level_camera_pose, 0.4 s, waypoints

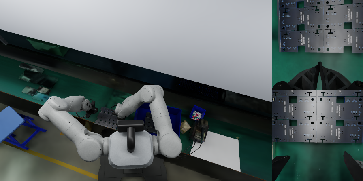R -124 1268 408, -15 99 3, 28 1 96, 82. L -345 1265 475, 19 98 10, -28 15 -95, 5. Camera 1321, 1 88 48, 100 -1 0
R469817352485599503528501596082 L414816369519598510472515405005

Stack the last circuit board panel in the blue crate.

R468818352485599504528501596082 L413817368519598510472515405003
